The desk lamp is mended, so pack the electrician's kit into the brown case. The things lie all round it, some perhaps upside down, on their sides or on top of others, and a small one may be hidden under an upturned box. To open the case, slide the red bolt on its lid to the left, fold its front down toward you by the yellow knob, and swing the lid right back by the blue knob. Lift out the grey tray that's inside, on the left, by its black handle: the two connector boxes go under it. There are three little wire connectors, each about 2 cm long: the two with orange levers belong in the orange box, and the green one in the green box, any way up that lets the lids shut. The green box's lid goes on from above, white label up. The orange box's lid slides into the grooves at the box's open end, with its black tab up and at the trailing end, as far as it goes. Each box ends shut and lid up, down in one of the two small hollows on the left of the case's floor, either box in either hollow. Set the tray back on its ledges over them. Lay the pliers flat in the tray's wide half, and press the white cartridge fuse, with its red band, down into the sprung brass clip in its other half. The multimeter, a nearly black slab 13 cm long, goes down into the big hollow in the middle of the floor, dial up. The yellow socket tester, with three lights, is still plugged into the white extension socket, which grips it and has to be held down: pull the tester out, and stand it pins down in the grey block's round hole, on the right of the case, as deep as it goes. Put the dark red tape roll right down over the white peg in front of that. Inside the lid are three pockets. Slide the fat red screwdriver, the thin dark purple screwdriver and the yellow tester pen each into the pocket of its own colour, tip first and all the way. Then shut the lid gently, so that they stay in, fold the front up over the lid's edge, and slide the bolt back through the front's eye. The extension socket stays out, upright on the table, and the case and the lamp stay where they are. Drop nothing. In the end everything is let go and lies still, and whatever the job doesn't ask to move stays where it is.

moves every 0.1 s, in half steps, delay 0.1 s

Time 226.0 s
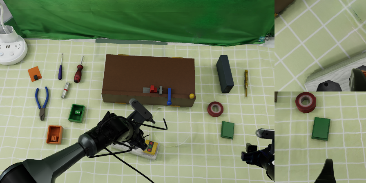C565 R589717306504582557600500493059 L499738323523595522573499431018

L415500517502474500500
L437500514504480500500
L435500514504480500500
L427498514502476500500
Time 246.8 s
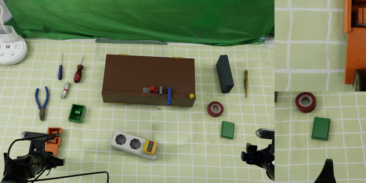C565 R589717306504582557600500493059 L426753306503595533600499494011

hold
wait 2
L499500510
L499500518
L499500524
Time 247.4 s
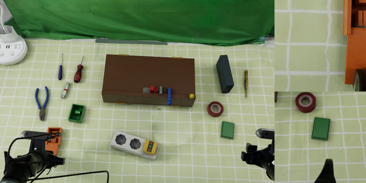C565 R589717306504582557600500493059 L426753308503594533600499495011

L497500524
L497500524
L499498524
L499498522
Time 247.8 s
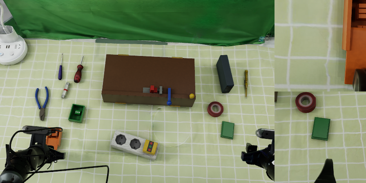C565 R589717306504582557600500493059 L426753312503594533600499495011

L499500522
L499500516500502502514
L498500508500502502509
hold
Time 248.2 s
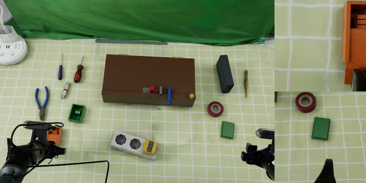C565 R589717306504582557600500493059 L426753315502594533600499495018

hold
hold
hold
L499500486
L500500472500498500500
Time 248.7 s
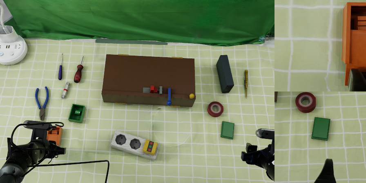C565 R589717306504582557600500493059 L426753315502594533600500494020

L502508462
L505516454
L504514466498500500494
L503508480500500500494
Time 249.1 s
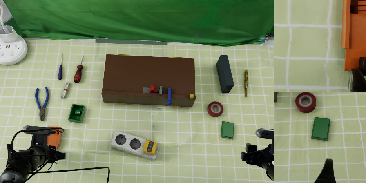C565 R589717306504582557600500493059 L427754310502594533600500495019

L499502490500500500490
L500502492500500500491
L500502492500500500494
L500502492500500500495
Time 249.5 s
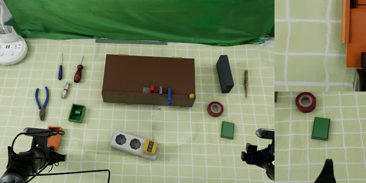C565 R589717306504582557600500493059 L427754309502594533600500495010

L500502492500500500495
L500506502500500500504
L501508510
L499508518
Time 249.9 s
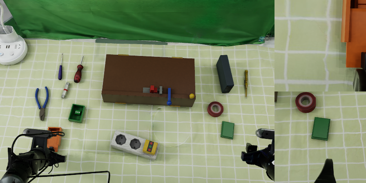C565 R589717306504582557600500493059 L427754309502594534600500495010

L501506522
L501504524
L501504522
L501506516
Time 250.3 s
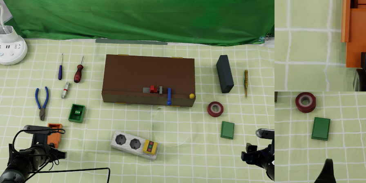C565 R589717306504582557600500493059 L427754313502594535600500495010

L501506516
L503506518
L503506516
L503506512
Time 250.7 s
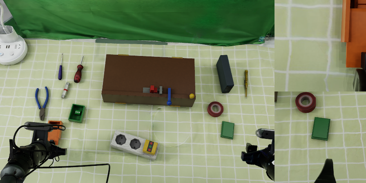C565 R589717306504582557600500493059 L427754316502594535600500495010

L502506506
L502506502
L502506502
L502506502
L502506502
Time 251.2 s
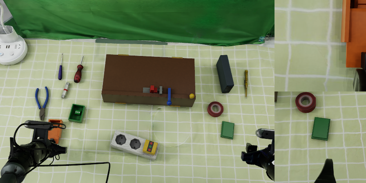C565 R589717306504582557600500493059 L427754316502594535600500495010

L502506500
L502506498
L500506496
L500504496
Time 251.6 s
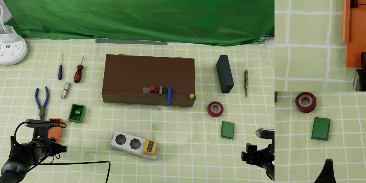C565 R589717306504582557600500493059 L427754317502594535600500495010

L500504496
L500504494
L500506494
L500506494
L499500482
L498494472
L499466474
L499438480
L500422494
L497416510
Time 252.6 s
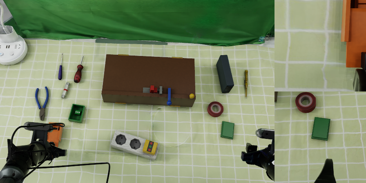C565 R589717306504582557600500493059 L427750312502595530600499494010

L497438512506500500500
L498462508506500500500
L498476506506500500500
L496480506508500502500
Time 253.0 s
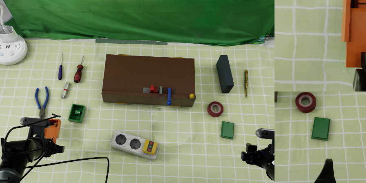C565 R589717306504582557600500493059 L427744313502596529600499494010

L496480508508500502500
L496480508508500502500
L498484508506500500500
L498490506
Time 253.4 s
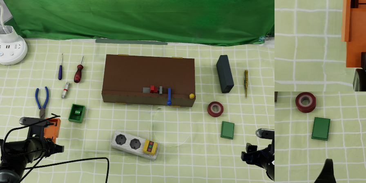C565 R589717306504582557600500493059 L427742314502595532600499494010

L498494502
hold
hold
hold
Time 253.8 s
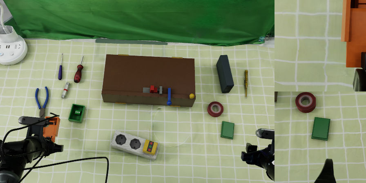C565 R589717306504582557600500493059 L427741314502595533600500494010

hold
L502514500
L502528498
L502538496
L502546492
L502548492
